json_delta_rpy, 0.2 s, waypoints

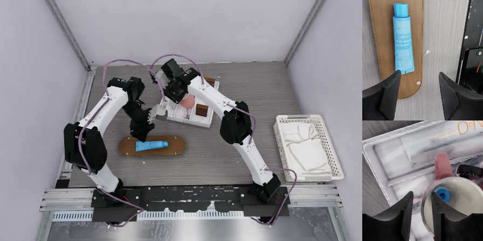R 434 55 106, 37 33 -87, 84 -52 16, 23. L 225 177 148, -28 -44 -86, -95 0 31, 52. Camera -174 14 960, 50 2 -87, -1 -100 -3

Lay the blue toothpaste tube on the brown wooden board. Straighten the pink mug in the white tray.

{"right": {"position": {"x": 0.0, "y": -1.1, "z": -4.8}, "rotation": {"roll": 0.0, "pitch": 0.0, "yaw": -0.4}, "grip": 0.15}, "left": {"grip": 0.59}}
